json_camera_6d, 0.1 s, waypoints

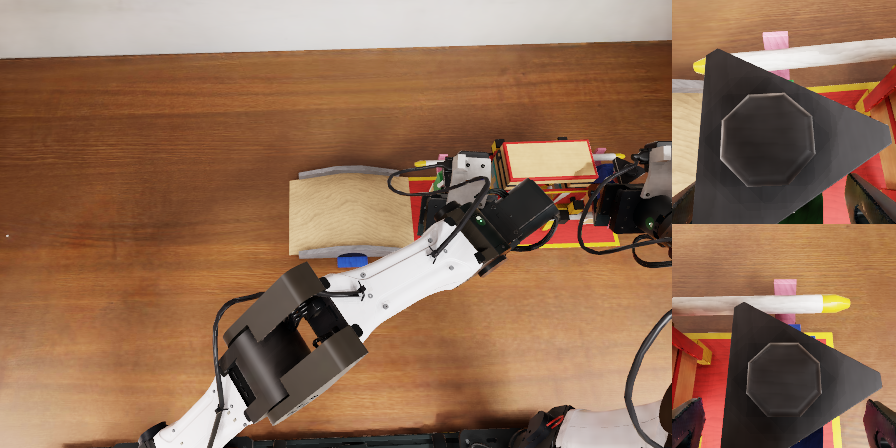R 448 -53 758, -2 -41 91, 100 -2 2, 78. L 179 -33 762, -1 -35 94, 100 4 2, 64. Camera 793, 0 -36 -93
{"right": {"position": [0.448, -0.053, 0.758], "rotation": [-0.014, -0.913, -0.408, 1.000, -0.022, 0.016], "gripper": 0.078}, "left": {"position": [0.179, -0.033, 0.762], "rotation": [0.046, -0.937, -0.348, 0.999, 0.041, 0.022], "gripper": 0.064}}

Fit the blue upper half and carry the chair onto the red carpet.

{"right": {"position": [0.449, -0.055, 0.756], "rotation": [-0.018, -0.907, -0.420, 1.000, -0.025, 0.011], "gripper": 0.078}, "left": {"position": [0.183, -0.045, 0.748], "rotation": [0.002, -0.915, -0.403, 1.000, 0.003, -0.003], "gripper": 0.065}}
